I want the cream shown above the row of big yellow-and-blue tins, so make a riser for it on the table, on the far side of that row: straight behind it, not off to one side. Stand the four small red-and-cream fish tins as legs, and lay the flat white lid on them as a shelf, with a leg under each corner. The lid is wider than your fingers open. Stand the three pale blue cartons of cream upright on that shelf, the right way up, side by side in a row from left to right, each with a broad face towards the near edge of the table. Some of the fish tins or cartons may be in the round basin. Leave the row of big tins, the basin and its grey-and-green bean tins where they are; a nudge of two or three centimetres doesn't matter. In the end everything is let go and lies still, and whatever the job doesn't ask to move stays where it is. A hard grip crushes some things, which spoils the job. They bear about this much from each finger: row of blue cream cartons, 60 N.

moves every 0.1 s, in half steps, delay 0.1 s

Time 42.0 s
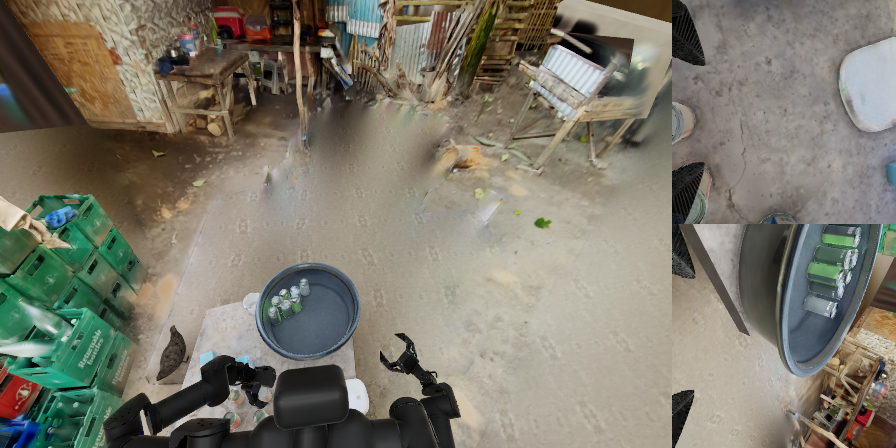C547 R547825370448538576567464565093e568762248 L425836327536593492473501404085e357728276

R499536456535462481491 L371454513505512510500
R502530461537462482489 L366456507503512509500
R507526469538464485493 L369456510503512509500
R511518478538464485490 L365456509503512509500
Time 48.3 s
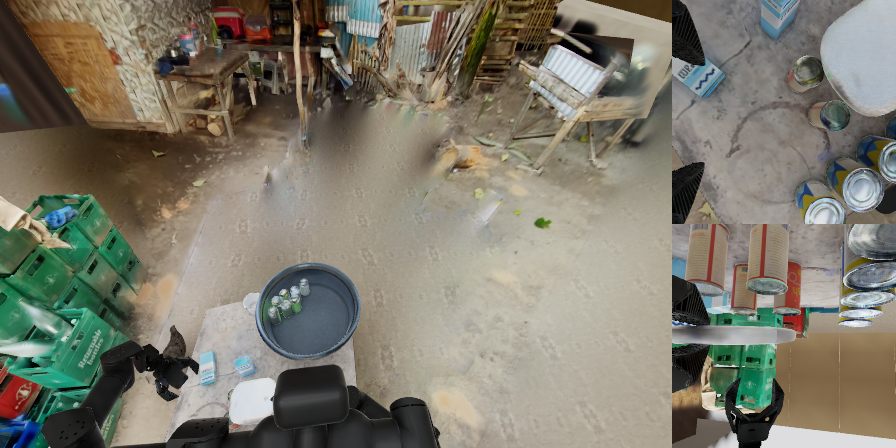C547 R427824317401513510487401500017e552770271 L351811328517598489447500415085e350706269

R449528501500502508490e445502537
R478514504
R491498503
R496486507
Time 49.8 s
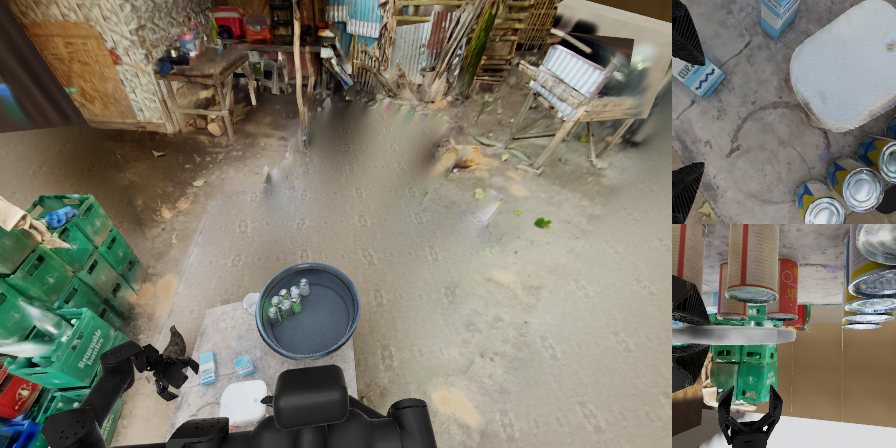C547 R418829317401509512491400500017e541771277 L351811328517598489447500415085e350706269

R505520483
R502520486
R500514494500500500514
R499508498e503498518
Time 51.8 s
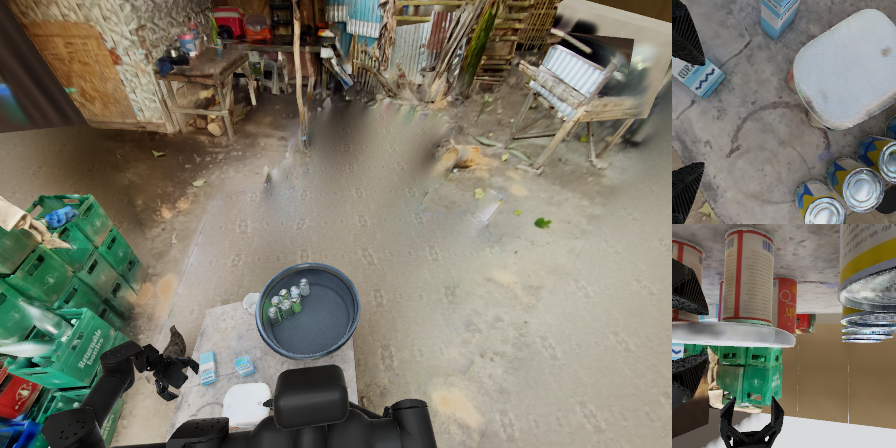C547 R419836315401508514492400500037e538771278 L351811328517598489447500415085e350706269

R574492512 L499554537511516505500
R584482513 L496566547521530515500
R583444523 L500566546524538518500
R579414530 L504566547528544519500
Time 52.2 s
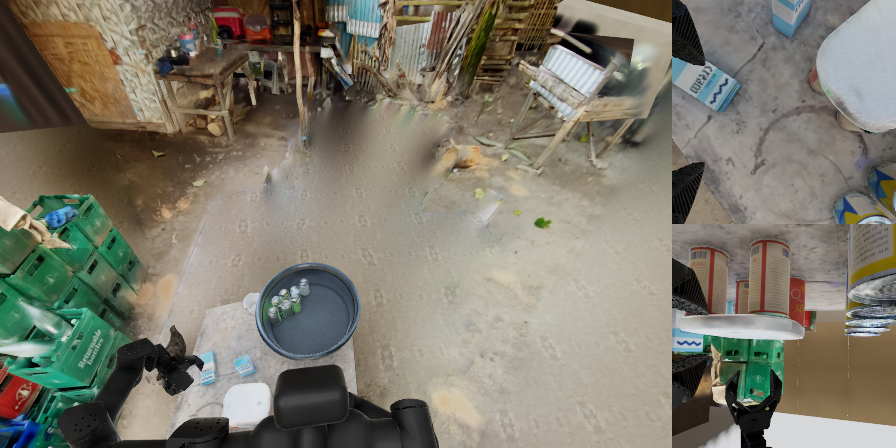C547 R430832317401508514492400500037e550770277 L348821335510599495438502422085e351712274

R579400535e608462502 L504566541527544521500
R584406534e603454505 L506568535527544521500
R599424531 L507566531525544520500
R614436531 L506566527523540520500
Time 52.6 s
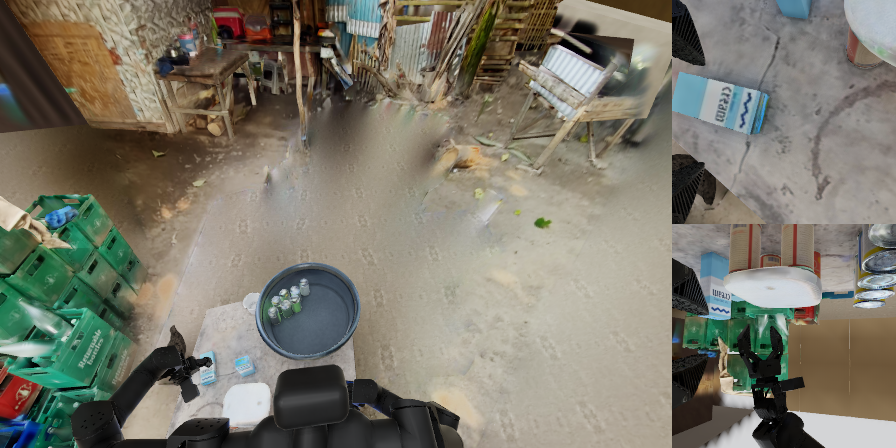C547 R447811324401508514492400501037e573762277 L346835348493598520413504450085e352716274

R627468522 L509552517517530514500
R633484518 L509540505508520507500
R636498515 L504522501503510503500
R636502513 L502510494
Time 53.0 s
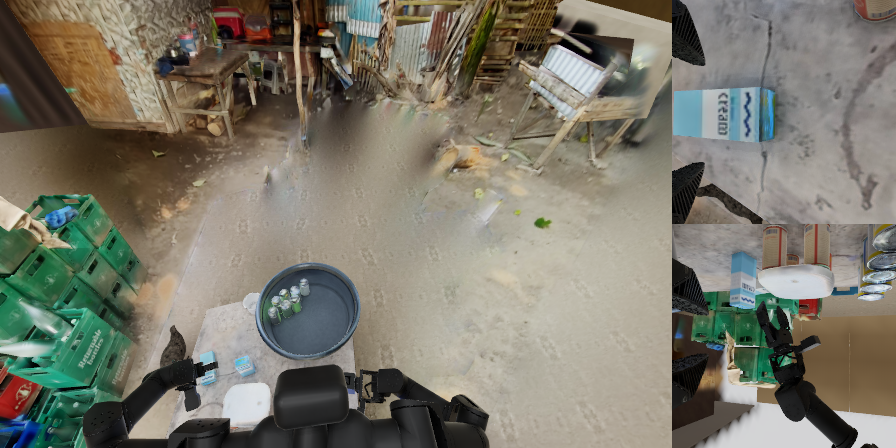C547 R472803329401507514493400500037e589750277 L347844353489594533405500469085e353720274

R636504515 L502504494
R636504515 L501504496
R631504515 L499504496
R625504515 L499504496
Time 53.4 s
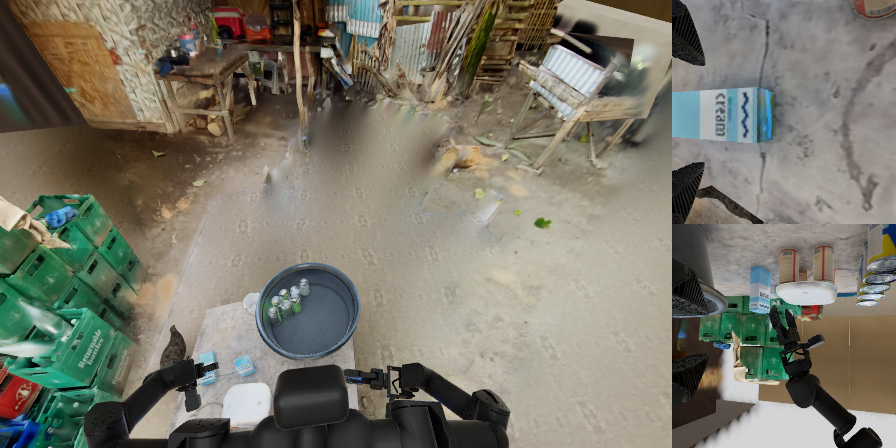C547 R498803331401507513493400500037e599739278 L347845353489594533405500469085e353721274

R594502514 L501502496
R567502512
R534500506
R513500504
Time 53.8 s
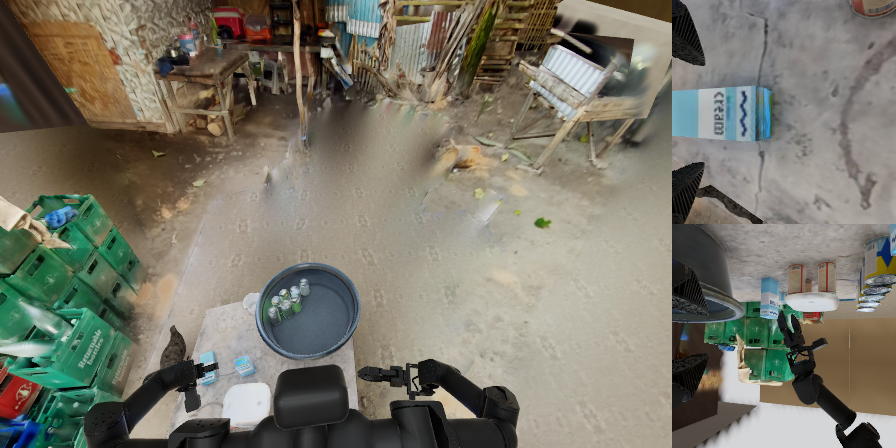C547 R515803333401508514492400501037e602733278 L347845352489594533405500469085e353721275

hold
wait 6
L499522502
L497544503
L499558504
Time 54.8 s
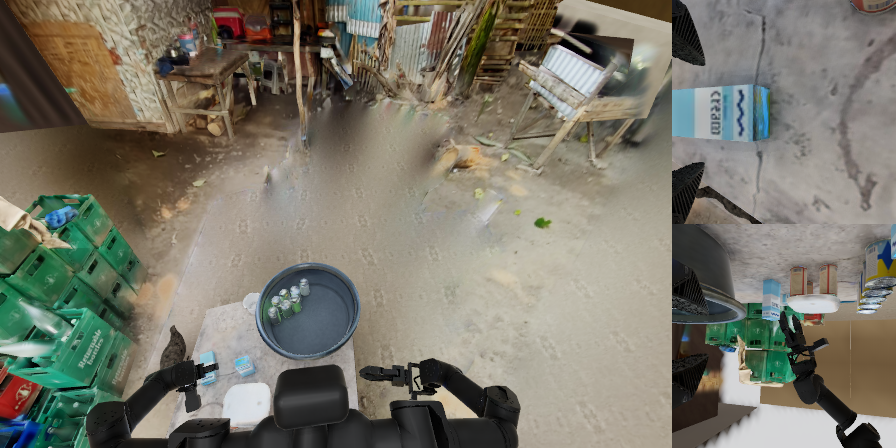C547 R516803333401509514491400500037e602733278 L347848352489594533405500469085e354723275

L496560507
L496544507
L498528508
L495510509502498501460
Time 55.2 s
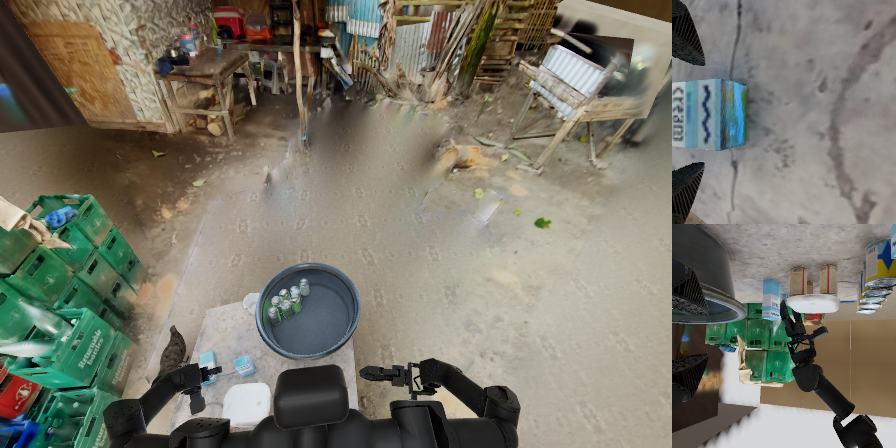C547 R516803333401509514491400500037e602733278 L347858353490594532405500469085e358730279

L498502506502498501460
L498498506502500501460
L499500504502500501460
L499500504500500500460
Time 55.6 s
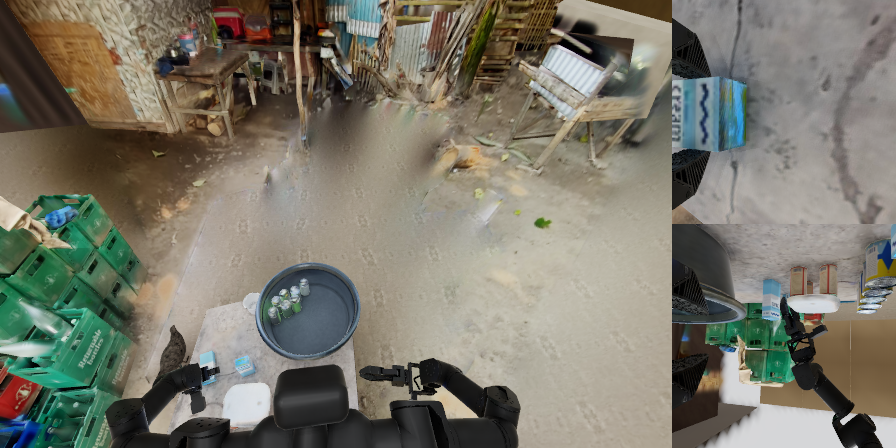C547 R516803333401509514491400500037e602733278 L346859353489594533405500469057e359731279

L499500502500500500460
L499498502500500500460
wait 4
L511480499502494494490
L520462496504488489490
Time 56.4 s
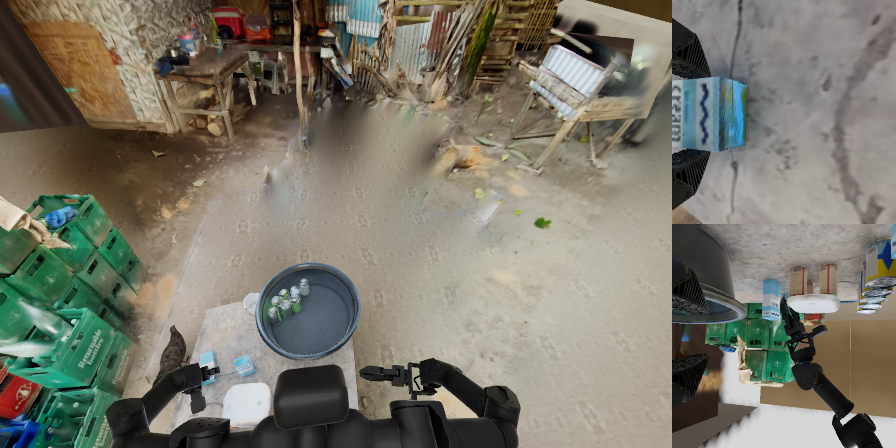C547 R516803333401508514491400500037e602733278 L346859353489594533405500469057e359731280

L523444494505474476490
L528438490507462464490
L528432490510458461490
L529434486509458459490
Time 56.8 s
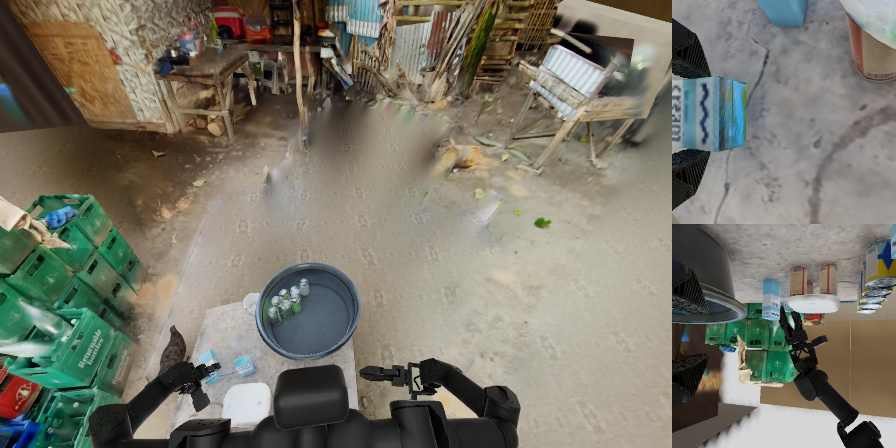C547 R516803333401508514491400500037e602733278 L354848352503593535417522449057e354722274

L532436485509458459490
L532436485508458461490
L534438479506458460490
L536438478507458458490
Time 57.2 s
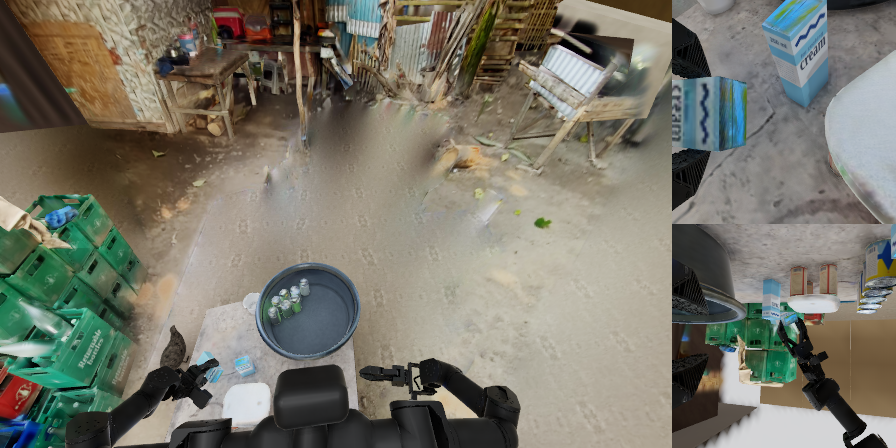C547 R516803333401508514491400500037e602733278 L361835350517588544444545431057e350712268

L537442476507458458490
L537444474506458460490
L540446471506458460490
L545446470507460458490
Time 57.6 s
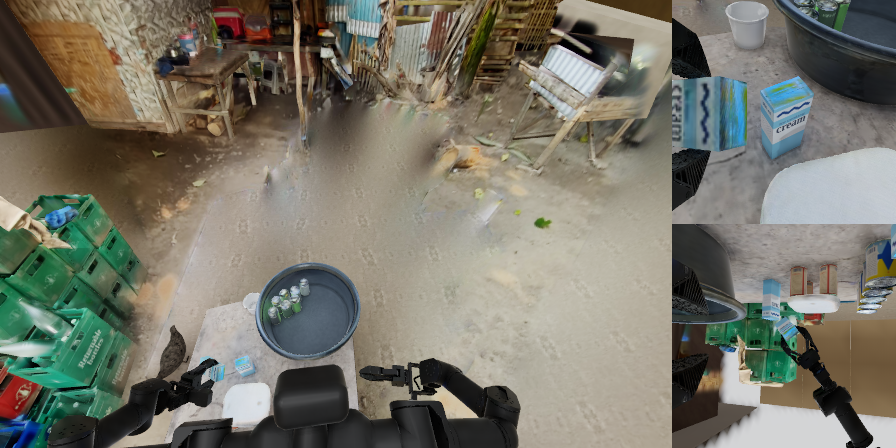C547 R516803333401508514491400500037e602733278 L370822347528578556486561422057e349700263

L550452467507460458490
L552454468507458458490
L557462463505458456490e501480502
L560466462507458456490e501492504
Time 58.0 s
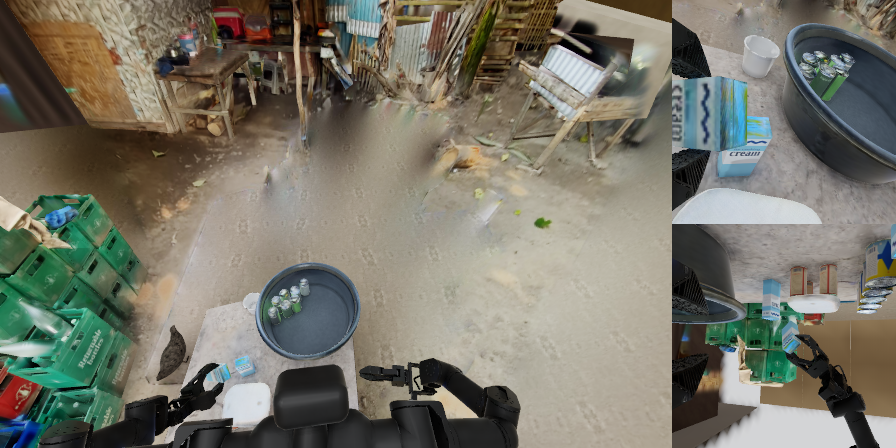C547 R516803333401508514491400500037e602733278 L379811342530564570530564429057e349692261

L564476457505460458490
L568482456505458456490
L571488459506458454490
L574496458506458454490
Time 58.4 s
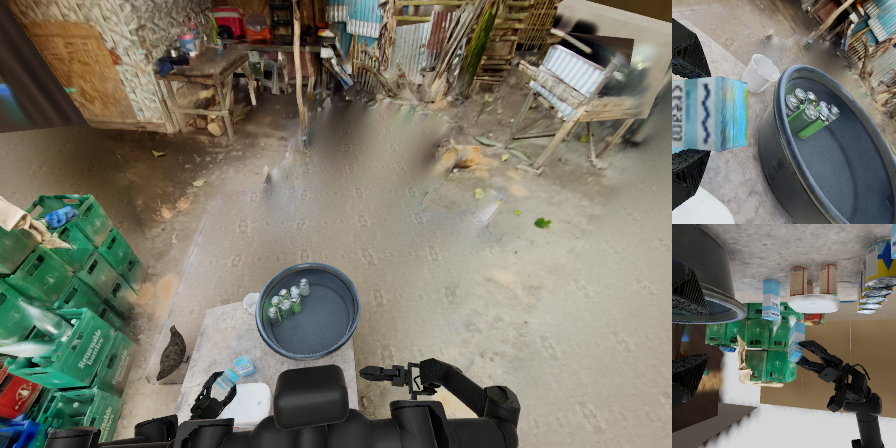C547 R516803333401508514491400500037e602733278 L392804335522549584572550452057e349696261

L571502459506458454490
L576506458506458454490
L571514461506458454490
L572520462506458454490
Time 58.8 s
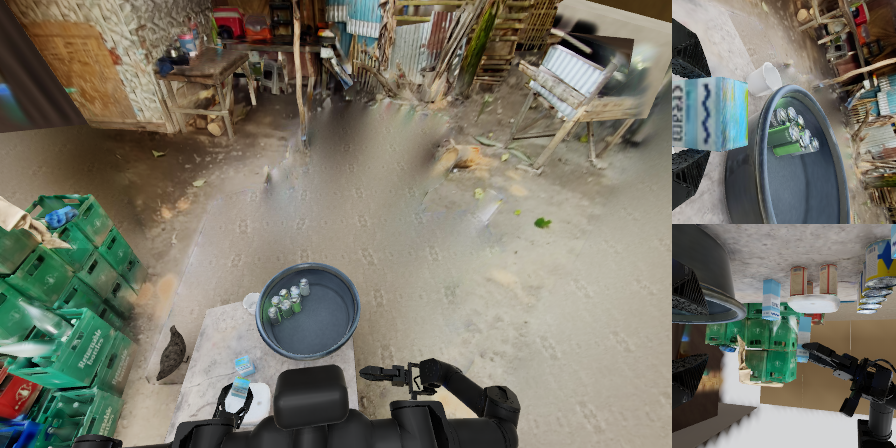C547 R516803333401508514491400500037e602733278 L404803328510540591593528478057e350711259

L556530467505466464490
L547532475504476472490
L526530485502488486490
L519524491e520530477
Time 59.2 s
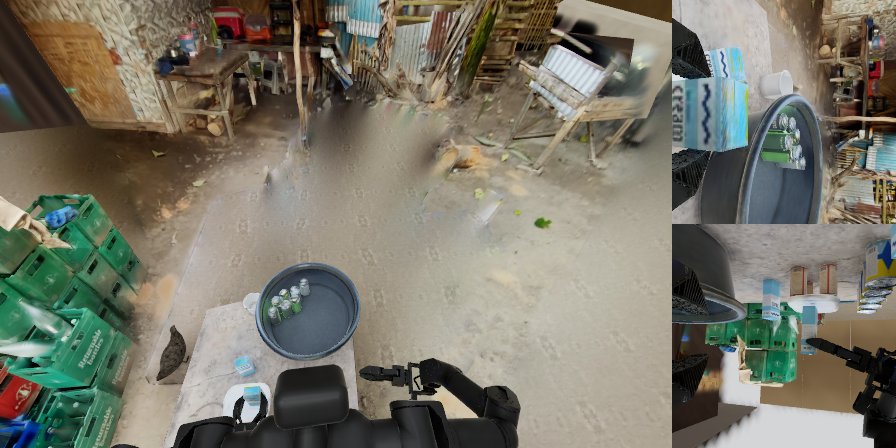C547 R516803333401508514491400500037e602733278 L416809322496535594600501504057e358733256

L505512497e508512480
L501504496
hold
hold
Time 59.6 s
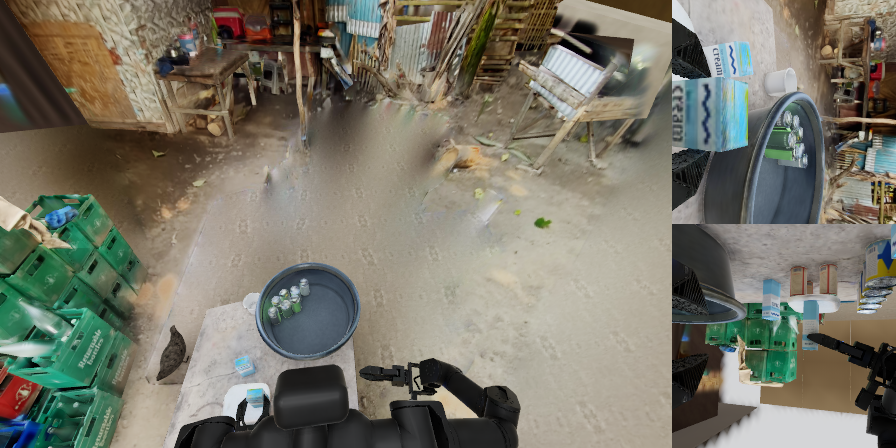C547 R516803333401508514491400500037e602733278 L417811321496535594600500504057e360736253

hold
L500500500500500500522
L500500500500500500522
L500500500500500500519
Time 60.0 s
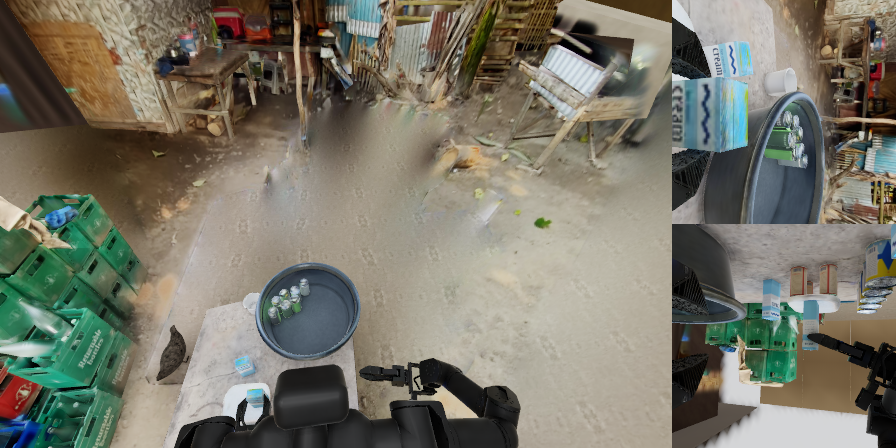C547 R516803333401508514491400500037e602733278 L417811321496535594600500504064e360736253

L500500500500500500509
hold
hold
hold
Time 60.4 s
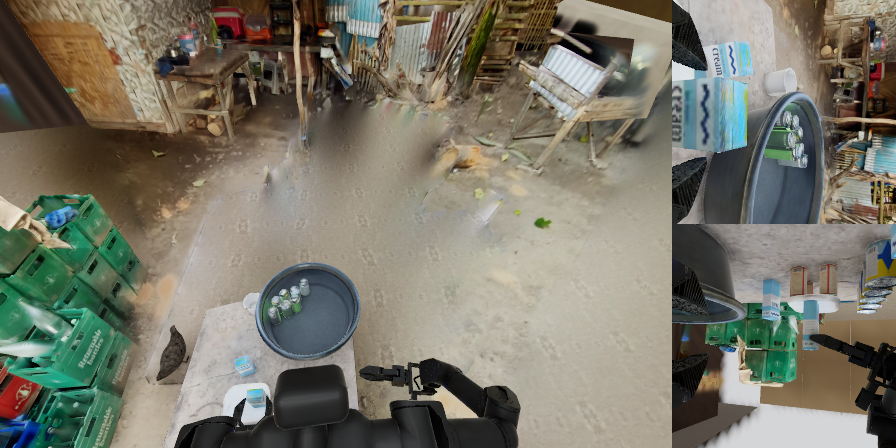C547 R516803333401508514491400500037e602733278 L417811321496534594600500504078e360736253

hold
L501504471
L503510442
L524518409495524503500
L545518395492548506500
L560516401490558512500e479456485
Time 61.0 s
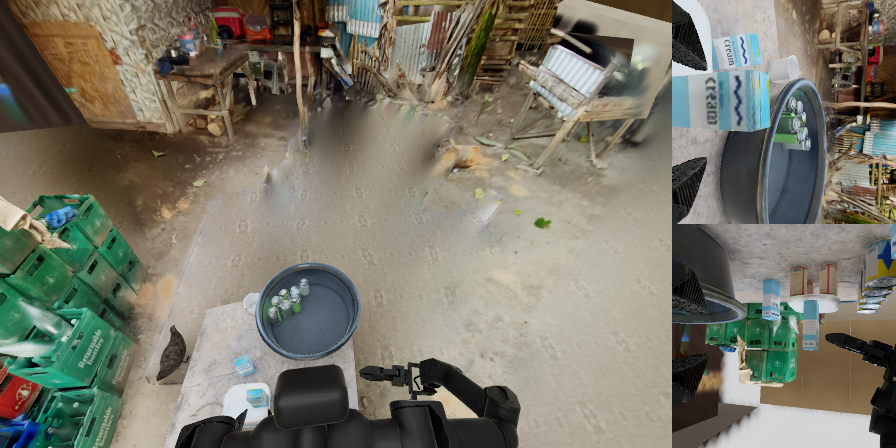C547 R516803333401508514491400500037e602733278 L422812309507534594600501492078e360735250

L578512415490562512500e481460492
L591510436491562510493
L597512450493562508493
L605510463493562508491
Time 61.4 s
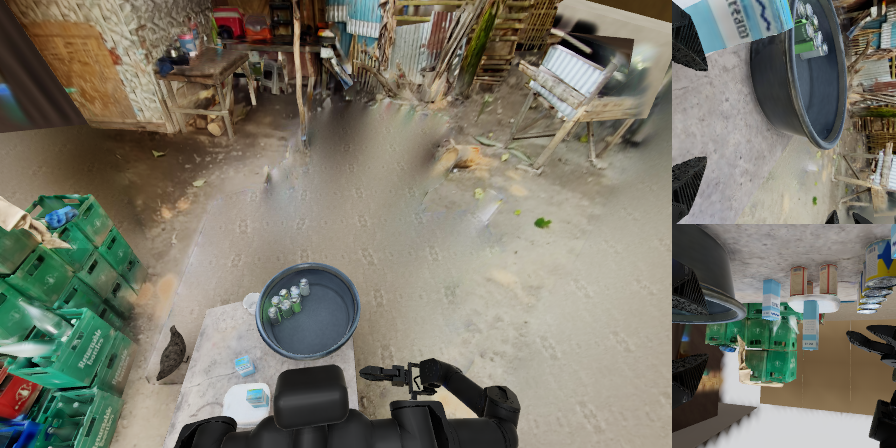C547 R516803333401508514491400500037e602733278 L441815292546542578585505448075e356728250

L607512472493562508494
L610510484494560506494
L610510490495560509500
L616506498496560507494
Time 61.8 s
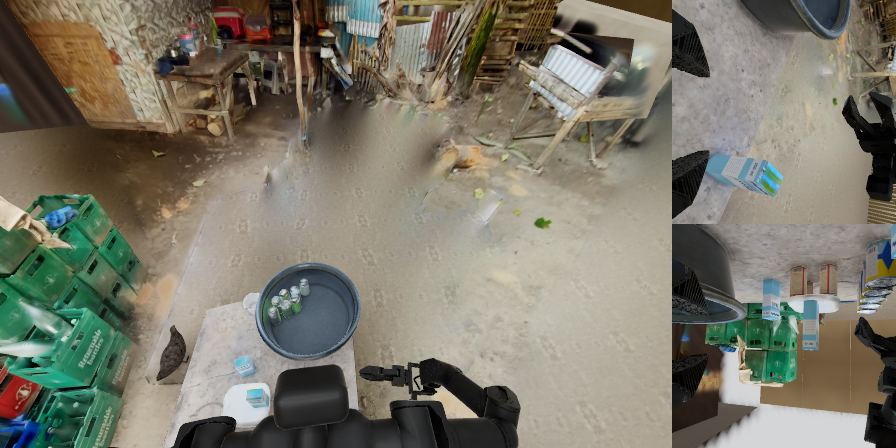C547 R516803333401508514491400500037e602733278 L464820283573551546551505414067e356728255

L618502503496562505500
L615498508496560505495e539574522
L613492514499556504500e556588528
L588492514499540502500
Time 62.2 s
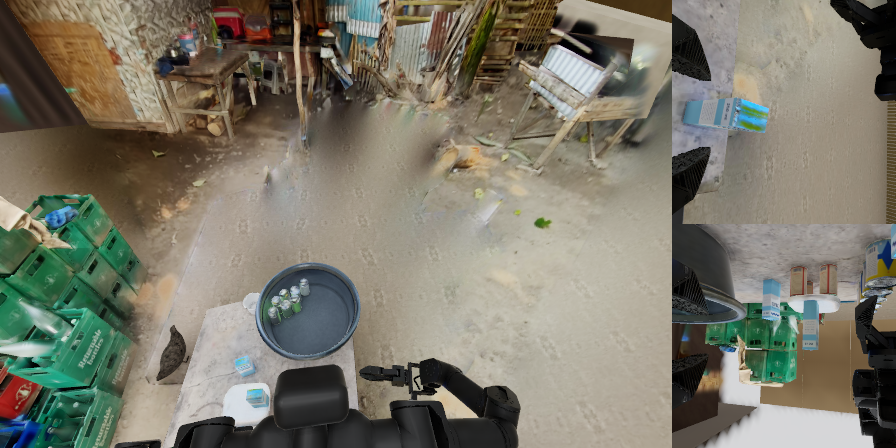C547 R516803333401508514491400500037e602733278 L487822280582557505506501400061e361739260

L563496513499528502500
L529502509499514502500
L509500505
L496504499
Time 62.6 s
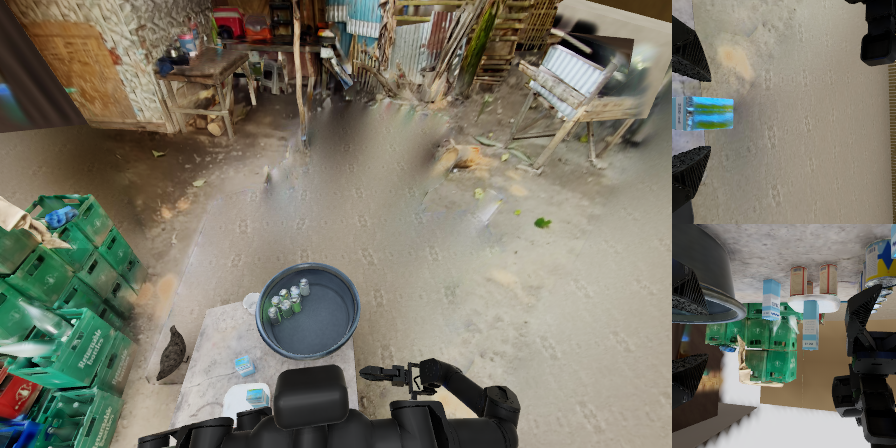C547 R516803333401508514491400500037e602733278 L498821281581557491489500401060e369749265

hold
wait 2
L509522499
L519544500500502500500
L528552496
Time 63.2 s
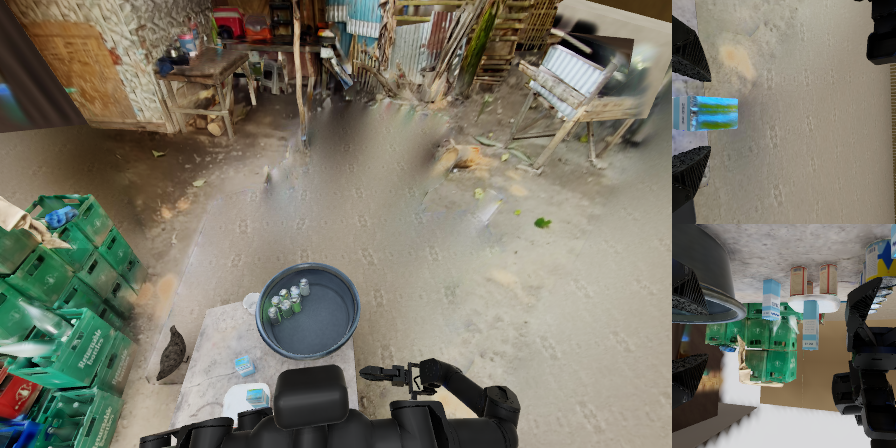C547 R516803333401508514491400500037e602733278 L498823281581558491489500401060e370750265

L528554496
L522540496
L515526498
L508512500500500500460
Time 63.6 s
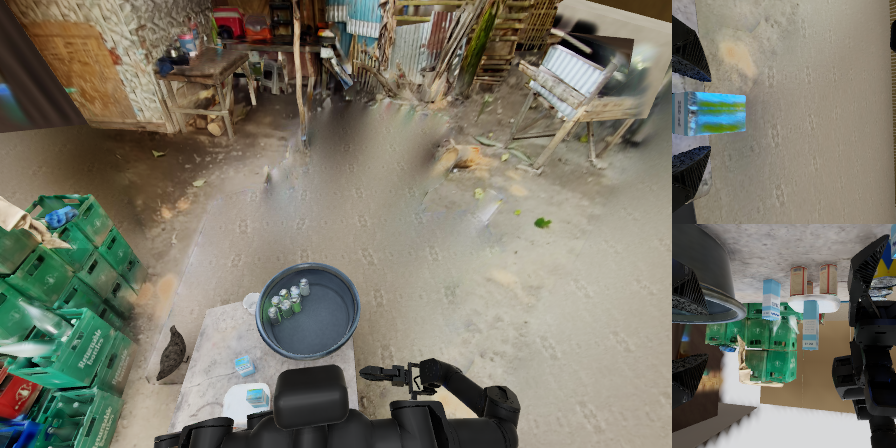C547 R516803333401508514491400500037e602733278 L503834281581558490488500401060e376756266

L504502499500500500460
L504498501502500499460
L504498499500500500466
L502498499500500500466
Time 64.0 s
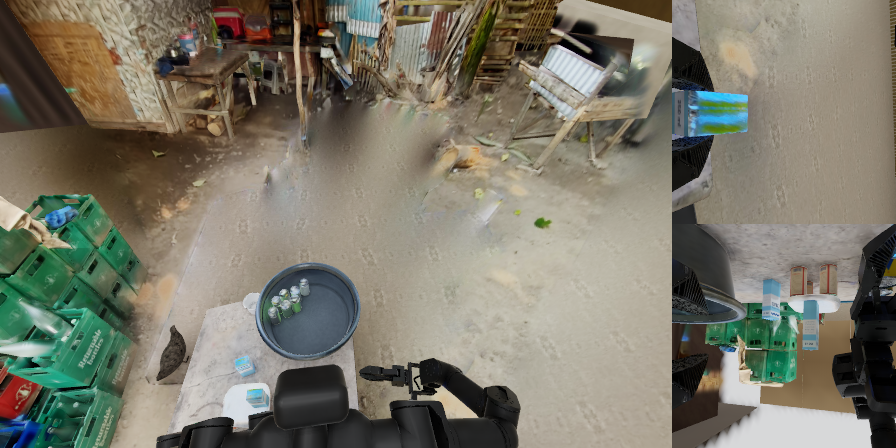C547 R516803333401508514491400500037e602733278 L504835281581558490488500401034e377757266

L502498501500500500466
hold
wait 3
L478484497
L453468496
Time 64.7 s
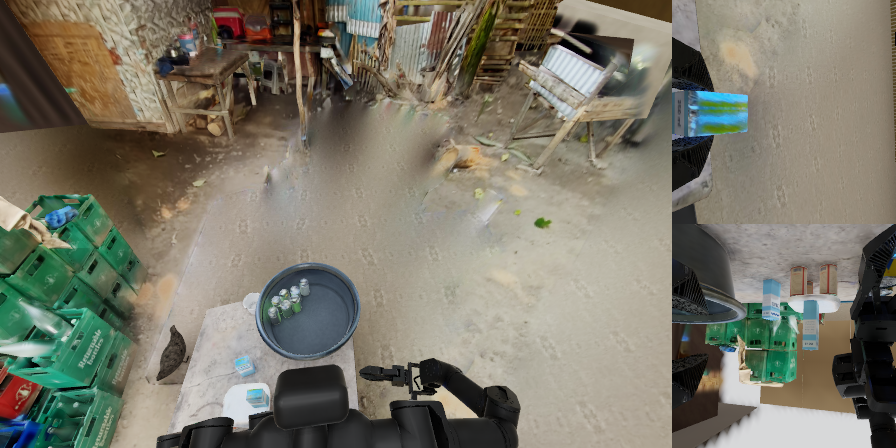C547 R516803333401508514491400500037e602733278 L504834281581558490488500401034e376755266

L418446496500496500490
L399428494
L388422491500494500490
L388422491500494500490
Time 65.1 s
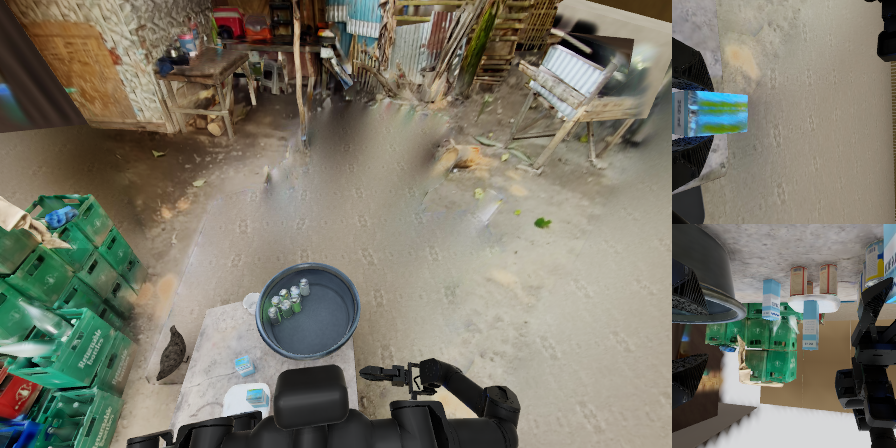C547 R516803333401508514491400500037e602733278 L487823279581558492490500401034e363740264

L383428491500496500490
L380434497500496500490
L371448504499494502490
L367460511501494502490
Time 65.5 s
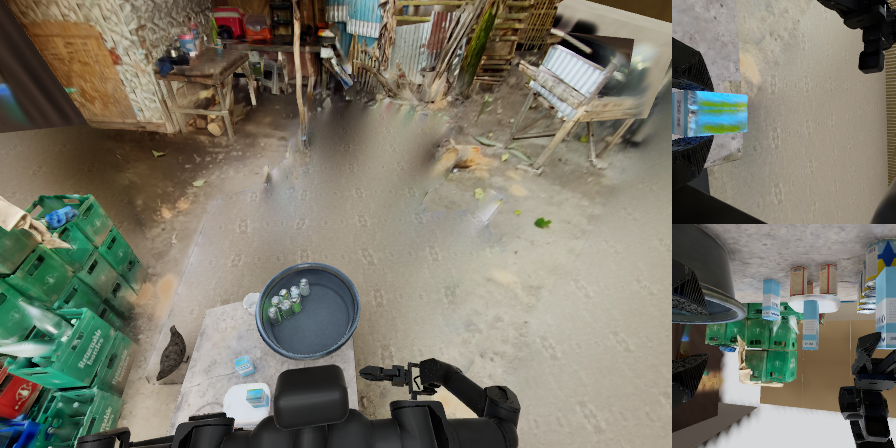C547 R516803333401508514491400500037e602733278 L463807278582557495493500400034e351713262

L361476522501494504490
L359484530499494504490
L360486541501494504490e504440520
L361488549501494504490e504458522
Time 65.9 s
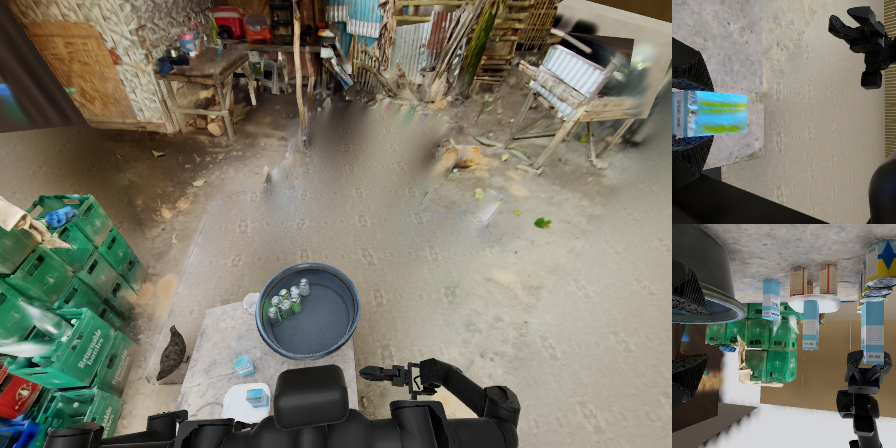C547 R516803333401508514491400500037e602733278 L437801283582557498497500400034e349693262

L366488553
L370486561501496502490
L384486584503494503490
L397490596501494502490
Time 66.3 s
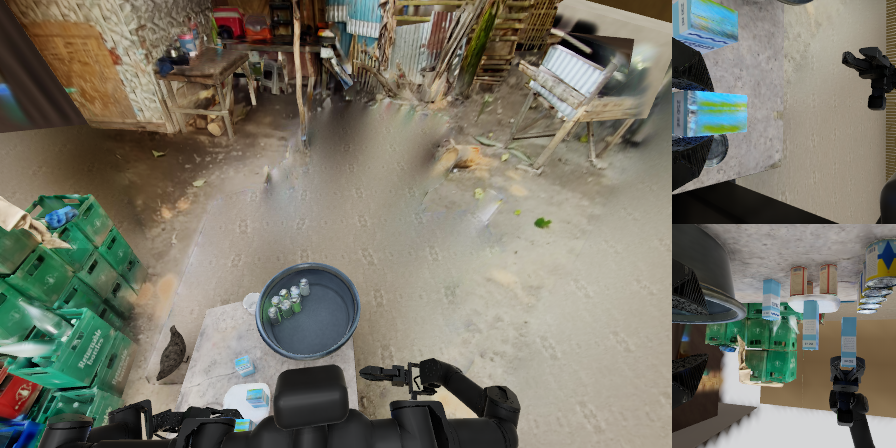C547 R516803333401508514491400500037e602733278 L411797294582557500500499400034e349690265

L447520603504494501490
L486552600504494501490
L512548571
L511534547
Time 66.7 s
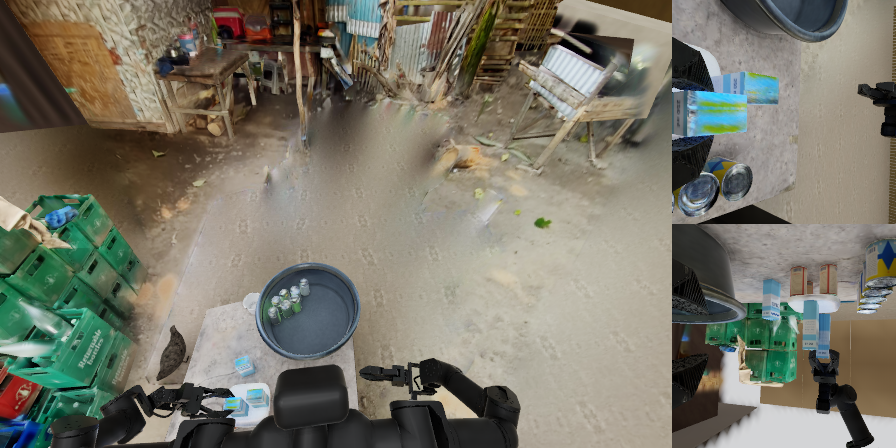C547 R516803333401508514491400500037e602733278 L402803311582558502503499400034e349700265

L507524525
L505516518
L500506513
L498502508
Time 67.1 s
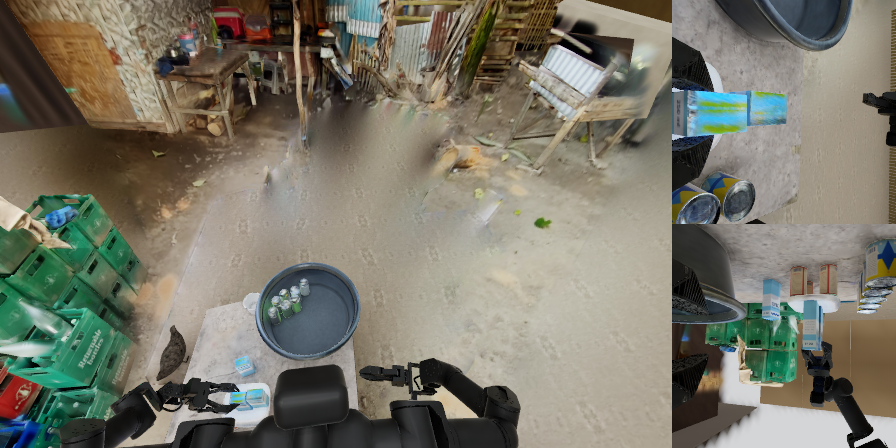C547 R516803333401508514492400500037e602733278 L404808316582557503504499400034e350708265

L496502505
L496500505
L496500505
L496502505
L497502503
hold
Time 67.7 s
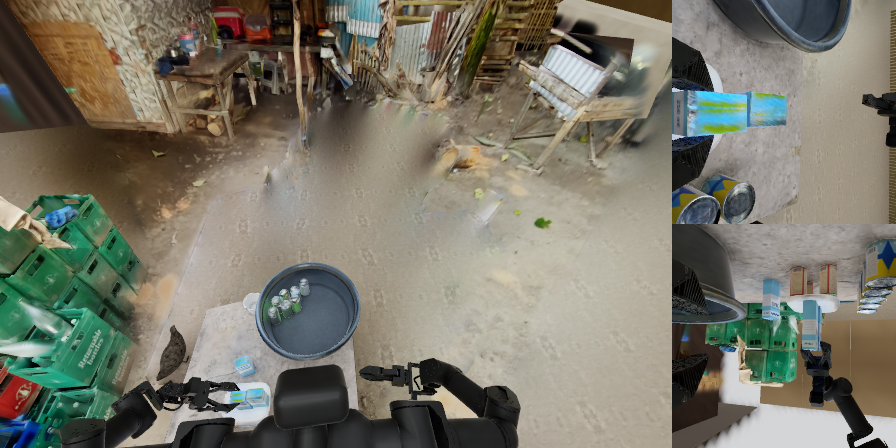C547 R516803333401508514492400500037e602733278 L404808316582557503504500400034e350708265

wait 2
L498500501500500500523
L498500501500500500523
L498500499500500500520
L502498499500500500509
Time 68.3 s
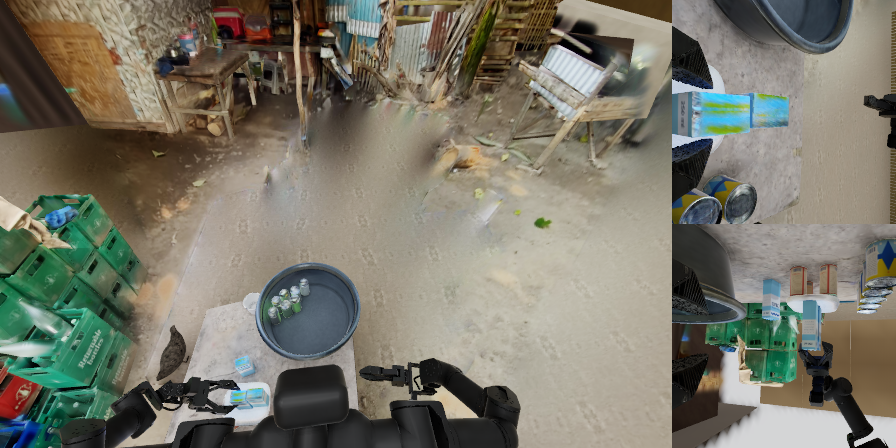C547 R516803333401508514492400500037e602733278 L403808317582558504504500400047e350709265

hold
hold
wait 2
L474502496
L450502493
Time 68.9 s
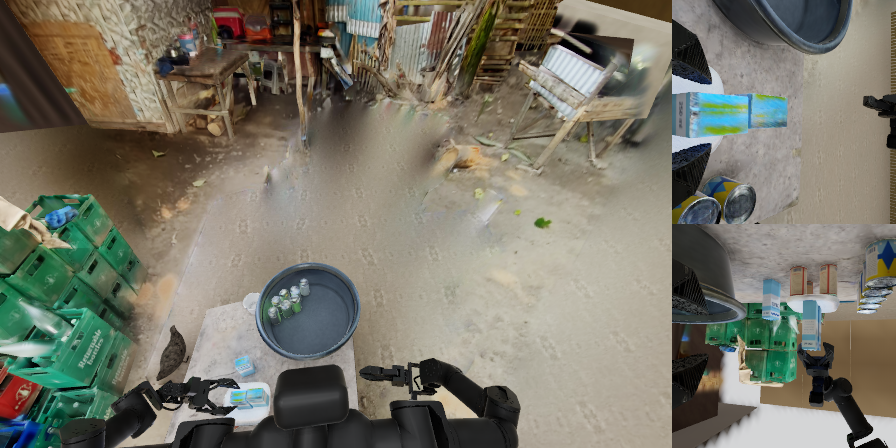C547 R516803333401508514492400500037e602733278 L403808317582557503504500400056e350709265

L415510505500492500500
L393516513500486500500
L406532548501482502500
L430542583501482502500
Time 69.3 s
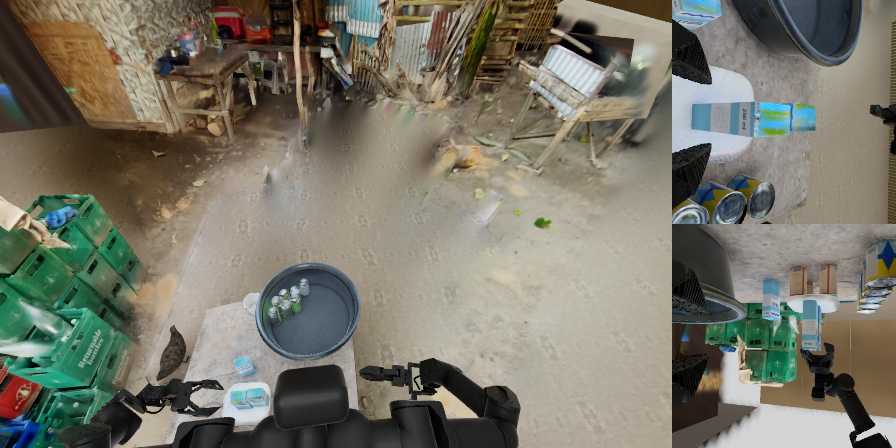C547 R516803333401508514492400500037e602733278 L386810318581558507509499400056e351716265

L476538618504480499500
L505534633504478499500
L530524626504482499500
L541516619504484499500
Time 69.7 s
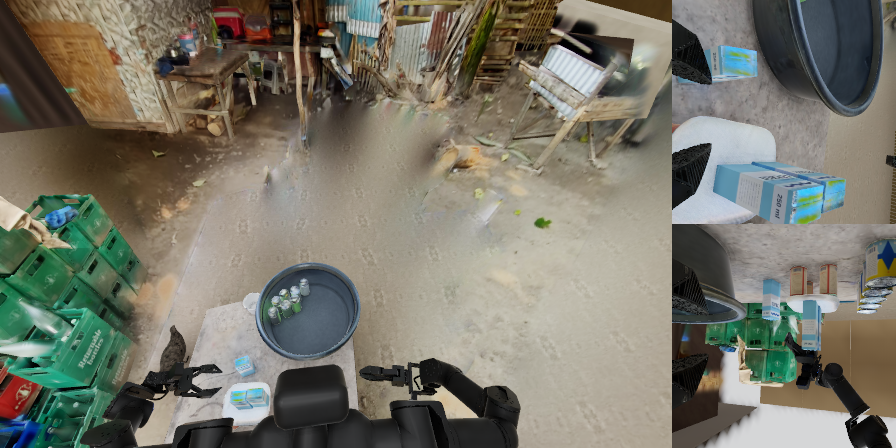C547 R516803333401508514492400500037e602733278 L381819339579558518523499403056e357731270

L534508586502488499500e521532521
L527504556502492499500e515524511
L513500527502494499500
L508500509
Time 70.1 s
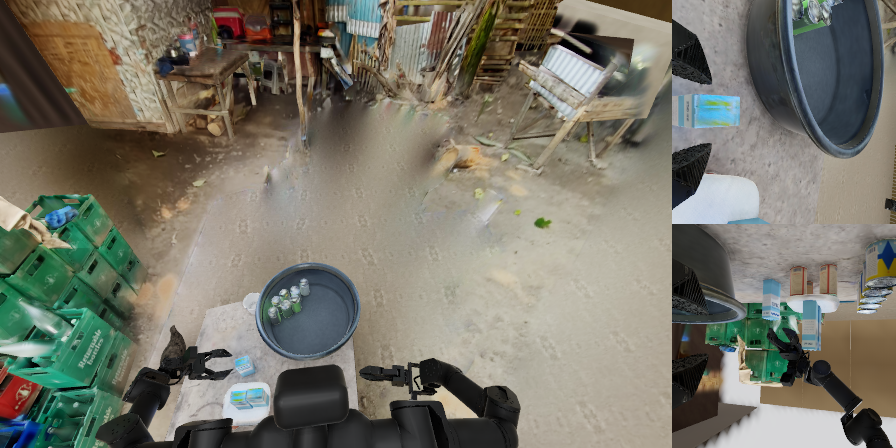C547 R516803333401508514492400500037e602733278 L387821353578558525530500405056e360736274

L503498503
L499500502
hold
hold
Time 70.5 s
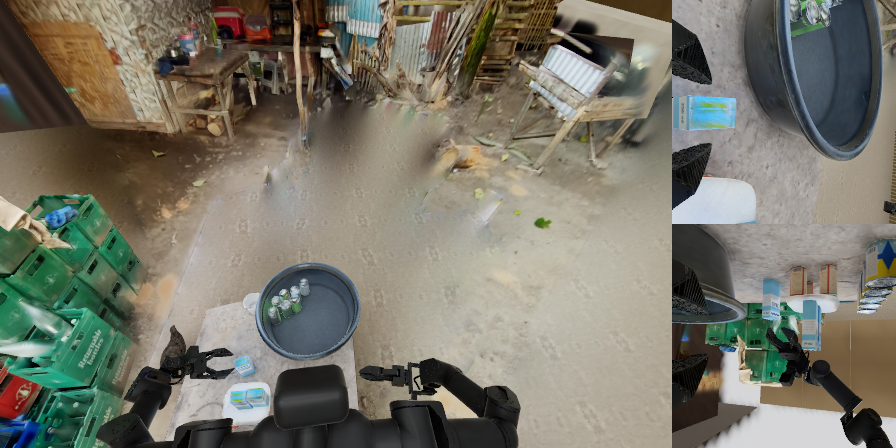C547 R516803333401508514492400500037e602733278 L387821354578558525531500405056e361737275

hold
hold
L511520504
L521540506501502498500
L531552507
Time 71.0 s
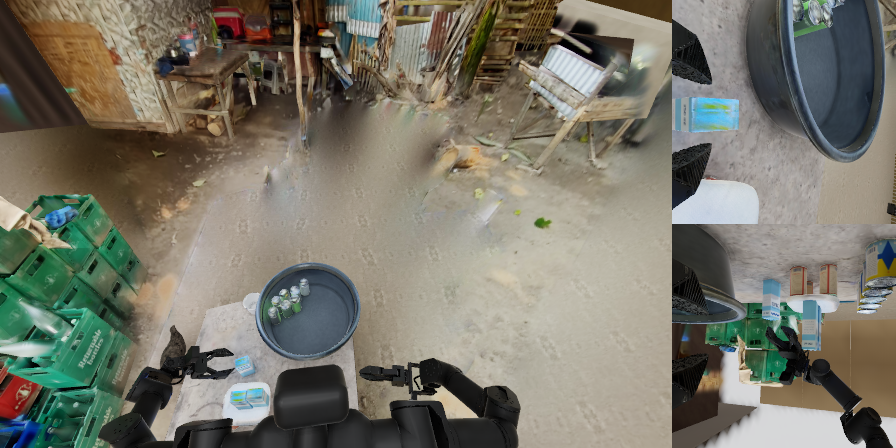C547 R516803333401508514492400500037e602733278 L388824354578558525530500405056e362739276

L528554511
L520540508
L515528507
L505512504500500500460
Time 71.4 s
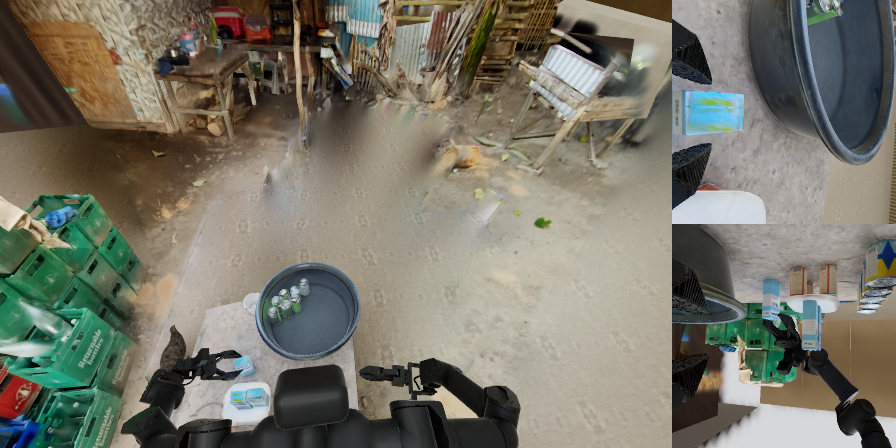C547 R516803333401508514492400500037e602733278 L393833356578557525530500405056e370747281

L502504501500500500460
L498500499499500502460
L500500500499500502467
L499500498500500500466
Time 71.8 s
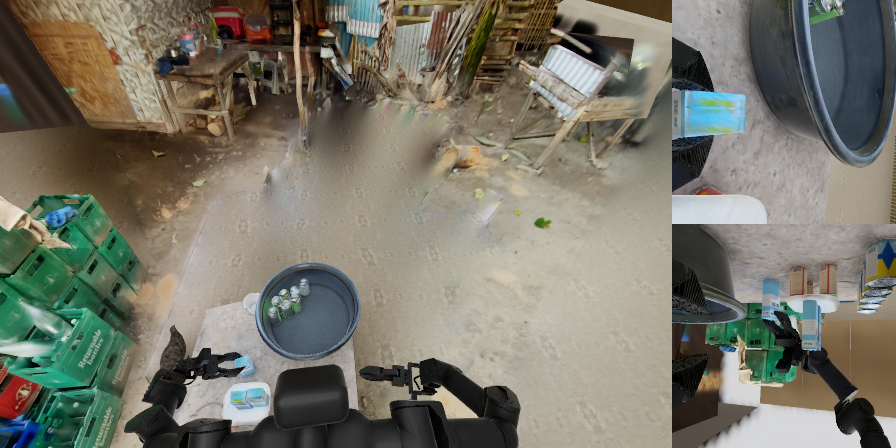C547 R516803333401508514492400500037e602733278 L394834356578558525530500405034e371747282

L499502498500500500466
L500502500
hold
hold
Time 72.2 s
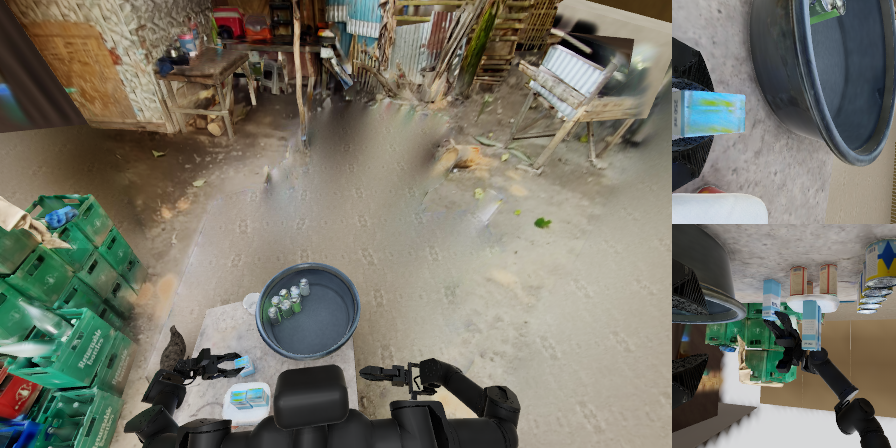C547 R516803333401508514492400500037e602733278 L394834356578558525530500405034e371747282

hold
L492472493500502500490
L484446485500504500490
L463404478502510501490
L455380476500514500490
L457372462502516501490
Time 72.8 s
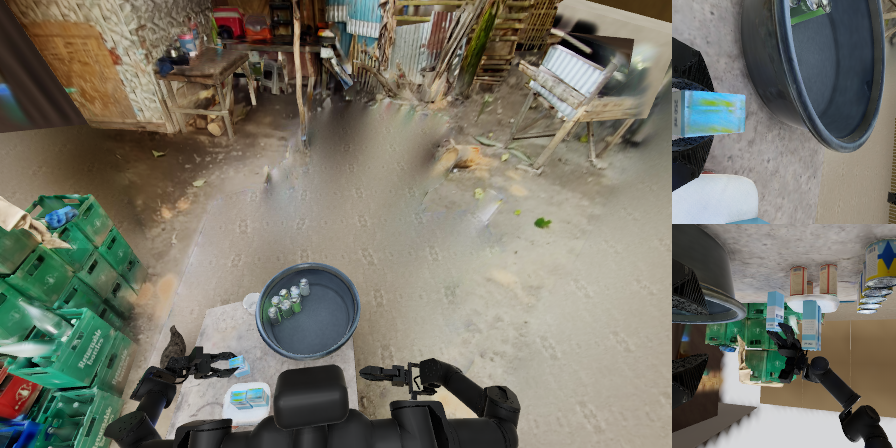C547 R516803333401508514492400500037e602733278 L389821352579558520525499403034e362737275

L470380443502516501490
L488410402500518500490
L500434377500518500490
L513492364496518501490
